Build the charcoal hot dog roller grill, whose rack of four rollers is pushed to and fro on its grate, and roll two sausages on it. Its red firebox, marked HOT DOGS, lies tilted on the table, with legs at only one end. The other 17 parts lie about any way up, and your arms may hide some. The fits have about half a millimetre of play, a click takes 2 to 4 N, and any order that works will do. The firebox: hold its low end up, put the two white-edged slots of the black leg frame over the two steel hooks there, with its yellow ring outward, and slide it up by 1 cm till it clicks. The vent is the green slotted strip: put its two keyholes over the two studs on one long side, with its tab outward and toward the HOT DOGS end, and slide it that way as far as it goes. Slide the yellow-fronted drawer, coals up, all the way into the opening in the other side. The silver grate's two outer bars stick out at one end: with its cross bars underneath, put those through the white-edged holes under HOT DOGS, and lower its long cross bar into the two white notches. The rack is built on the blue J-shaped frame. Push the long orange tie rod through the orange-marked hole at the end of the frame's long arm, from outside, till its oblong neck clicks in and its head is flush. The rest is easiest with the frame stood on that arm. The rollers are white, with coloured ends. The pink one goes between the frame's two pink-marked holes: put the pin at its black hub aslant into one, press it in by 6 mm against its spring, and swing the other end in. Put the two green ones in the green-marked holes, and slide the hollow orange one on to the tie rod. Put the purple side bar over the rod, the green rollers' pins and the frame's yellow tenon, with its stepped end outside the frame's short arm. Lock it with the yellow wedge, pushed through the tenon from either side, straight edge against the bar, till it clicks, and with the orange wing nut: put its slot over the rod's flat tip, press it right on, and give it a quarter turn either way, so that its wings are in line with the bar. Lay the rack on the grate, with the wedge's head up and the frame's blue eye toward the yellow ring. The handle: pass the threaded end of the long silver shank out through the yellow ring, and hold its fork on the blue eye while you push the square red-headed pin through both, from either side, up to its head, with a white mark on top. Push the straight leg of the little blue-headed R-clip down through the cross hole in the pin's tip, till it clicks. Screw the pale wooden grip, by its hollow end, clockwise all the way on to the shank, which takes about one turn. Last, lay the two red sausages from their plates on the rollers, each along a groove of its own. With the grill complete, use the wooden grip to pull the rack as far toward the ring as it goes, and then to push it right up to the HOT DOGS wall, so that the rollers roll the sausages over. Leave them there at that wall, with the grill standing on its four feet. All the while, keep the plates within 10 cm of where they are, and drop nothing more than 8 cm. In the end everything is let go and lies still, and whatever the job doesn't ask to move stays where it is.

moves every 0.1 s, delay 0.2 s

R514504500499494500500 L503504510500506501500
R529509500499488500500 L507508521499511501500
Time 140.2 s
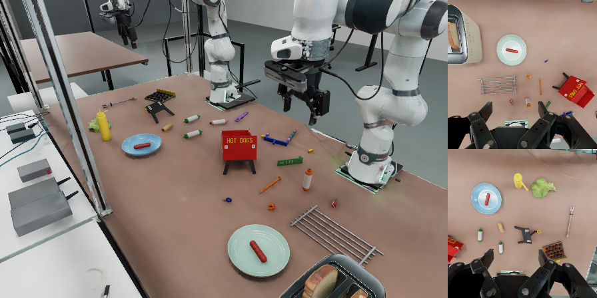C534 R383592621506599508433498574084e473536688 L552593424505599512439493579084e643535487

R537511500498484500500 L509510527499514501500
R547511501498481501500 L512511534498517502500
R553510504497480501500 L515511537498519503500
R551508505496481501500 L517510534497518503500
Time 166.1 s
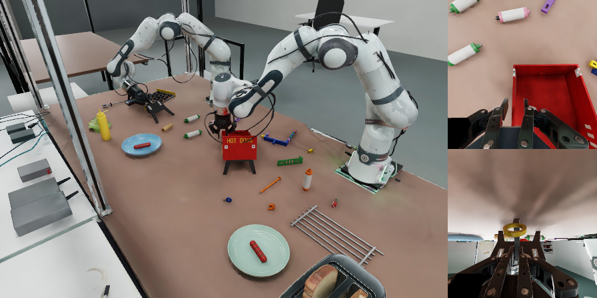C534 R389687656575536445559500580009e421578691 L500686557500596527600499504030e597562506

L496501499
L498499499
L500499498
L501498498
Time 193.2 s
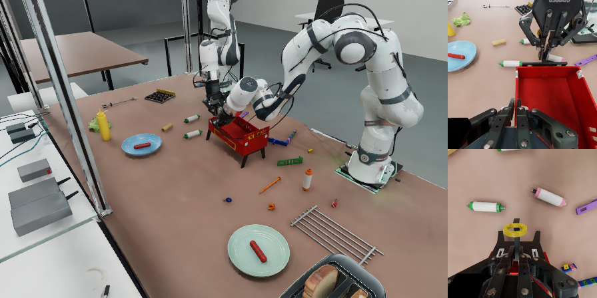C534 R491669588511598484580501559010e496533690 L494671553465580549581500559005e606553495

R502501497
R502501497
R502501497
R502501497
R501501497
R501501497
R501501497
R501501497
R501501497
R501501497
R500501497
R500501497
R500501497
R500501497
R500501497
R500501497
R500501497
R500501498
R500502498
R500502499
R500502499
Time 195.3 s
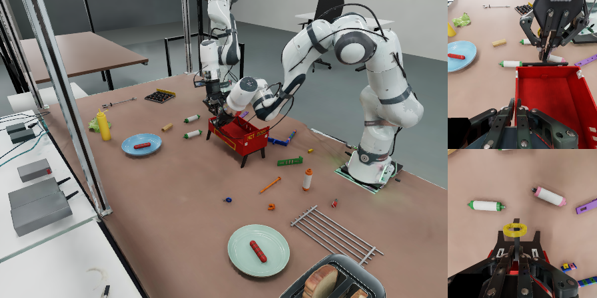C534 R491669587511598483580501560010e496533690 L493670553465580549581500559005e606553495

R500503499
R500503500
R500503500
R500503500
R500503500
R500503500
R500504500
R500503500
R500503499
R500501499
R499501498
hold
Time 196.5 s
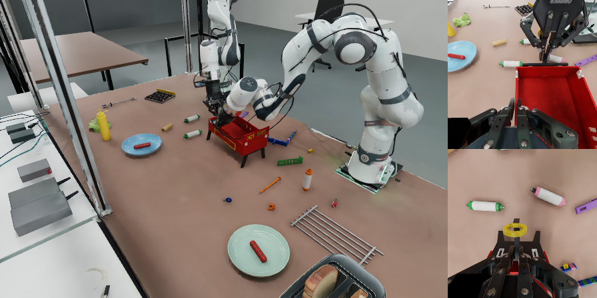C534 R491669587511598484581500559010e496533690 L493670553465580549581500559005e606553495

hold
hold
hold
hold
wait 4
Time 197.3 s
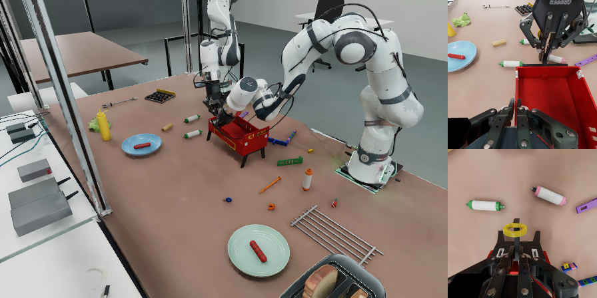C534 R492669587511598484581501559010e496533689 L493670553465580549581500559005e606553495

hold
R499499500
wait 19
R500499501
hold
hold
hold
hold
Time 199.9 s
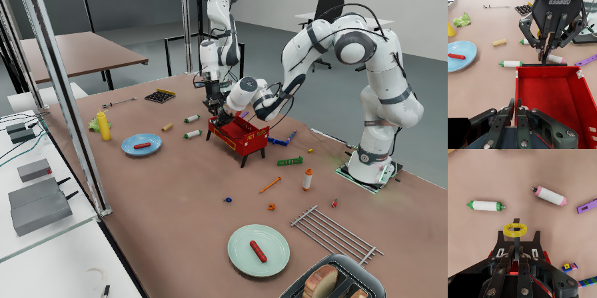C534 R491669587511598484581501559010e496533689 L493670553465580549581500559005e606553495

hold
hold
hold
hold
hold
R501498501
R501498501
R501498501
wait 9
R501501501
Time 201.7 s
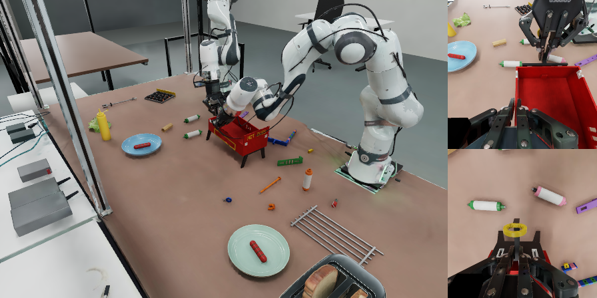C534 R491669587511598484581501559010e496533690 L493670553465580549581500559005e606553495

R501501501
R501501501
R501501501
R501501501
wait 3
R501501499
R502501498
R502501498
R502501498
R502501498
R502501498
R501501498
R501501497
R501501497
R501501497
R501501497
R501501497
R501501497
R501501497
R501501497
R501501497
R501501497
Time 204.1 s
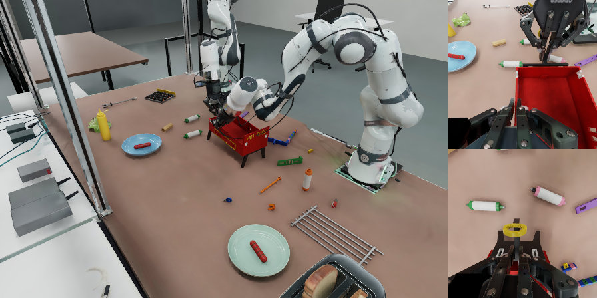C534 R492669587511598484581501559010e496533690 L493670553465580549581500559005e606553495

R501501497
R501501497
R501501497
R501501497
